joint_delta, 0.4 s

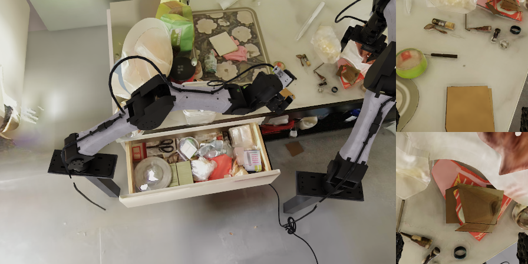R joints -11 135 131 -83 3 15, 458 -496 540, 4 -6 -100, -45 -89 4, 90. L joints -70 149 122 -3 -23 -11, 299 -228 519, 64 -62 -46, -71 -70 -3, 94. Camera -261 19 1340, 41 2 -91, 9 -100 2

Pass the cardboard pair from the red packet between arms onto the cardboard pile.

R491525506483510500499 L500498500511498498500
